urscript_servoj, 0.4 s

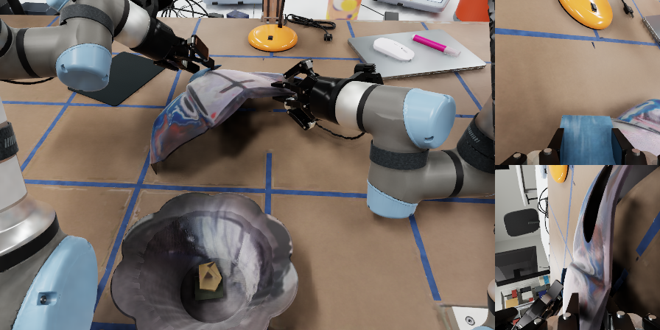R joints 99 -45 134 -246 -57 84, 507 -14 86, 67 66 -34, -33 -15 -93, 22. L joints -81 -119 -122 -6 49 11, 615 158 70, 42 -60 -68, -32 -80 50, 44. Camera -68 11 481, 68 5 -73, 6 -100 -1
servoj([1.7238, -0.7900, 2.3365, -4.2880, -0.9886, 1.4657]) # right
rq_move(192) # right
servoj([-1.4208, -2.0688, -2.1228, -0.1021, 0.8512, 0.1889]) # left
rq_move(126) # left

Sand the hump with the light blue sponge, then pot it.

servoj([1.7219, -0.7884, 2.3395, -4.2827, -0.9878, 1.4634]) # right
rq_move(254) # right
servoj([-1.4145, -2.0718, -2.1140, -0.1184, 0.8400, 0.1894]) # left
rq_move(242) # left
